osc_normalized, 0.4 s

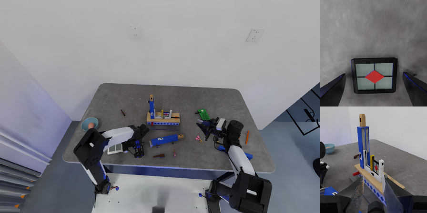R 324 -214 242, 54 83 -13, 84 -55 -4, 24. L 234 143 14, -1 0 -100, 96 30 -1, 75. Camera -105 -5 890, 64 3 -77, 5 -100 1

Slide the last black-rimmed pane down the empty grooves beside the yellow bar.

[0.000, 0.000, 0.000, 0.000, 0.000, 0.000, 0.47, -0.004, -0.002, 0.002, 0.000, -0.008, -0.001, 0.24]
